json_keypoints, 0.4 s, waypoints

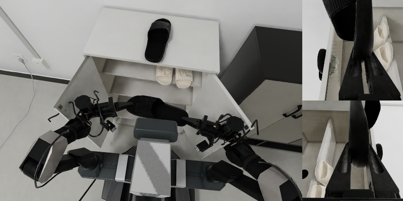R 156 -114 -84, 26 96 -2, 0 3 100, 17. L 208 115 -92, 29 -96 2, 0 -2 -100, 6. Camera -113 10 576, 46 3 -89, 9 -100 2
{"right": {"points": [124.4, -229.2, -80.9, 156.1, -114.0, -102.0, 156.0, -113.0, -65.4]}, "left": {"points": [172.9, 229.9, -93.7, 207.6, 114.8, -104.9, 207.5, 115.2, -78.8]}}

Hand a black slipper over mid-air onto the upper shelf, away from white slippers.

{"right": {"points": [106.7, -251.0, -78.4, 149.8, -139.7, -114.4, 149.1, -138.2, -46.5]}, "left": {"points": [173.3, 229.8, -95.4, 208.3, 114.9, -104.5, 208.5, 115.1, -84.5]}}
